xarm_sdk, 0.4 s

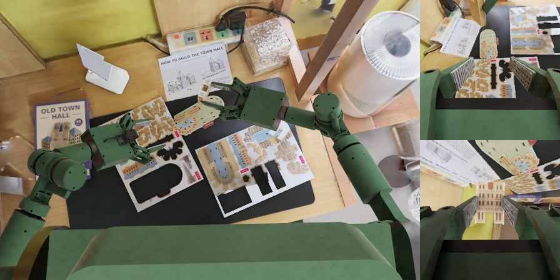R 478 0 120, 41 82 -40, -91 39 -12, 48. L 369 153 108, 37 -57 -73, -89 -45 -10, 69. Camera 69 10 1160, 26 -1 -97, -2 -100 0
right.set_servo_cartesian([477.7, 0.4, 120.2, -163.6, 65.6, -98.3])
right.set_gripper_position(475)
left.set_servo_cartesian([369.2, 153.3, 107.9, -172.1, -42.2, -68.4])
left.set_gripper_position(692)

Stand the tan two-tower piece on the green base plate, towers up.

right.set_servo_cartesian([475.0, -12.8, 77.8, -175.8, 68.2, -121.3])
right.set_gripper_position(432)
left.set_servo_cartesian([369.3, 153.3, 108.0, -172.1, -42.1, -68.5])
left.set_gripper_position(712)
